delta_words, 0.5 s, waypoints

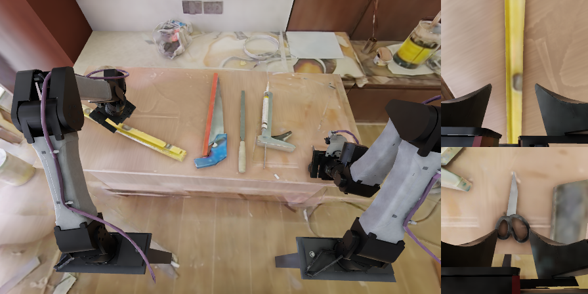R 371 739 322, 3 74 67, 100 0 -4, 62. L -424 688 510, -53 81 25, 44 1 90, 87. Camera 759, -1 87 49, 100 1 0

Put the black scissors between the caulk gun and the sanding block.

R up 2 away 1 tipaway 0 close 41 L right 2 down 10 tipaway 0 close 9
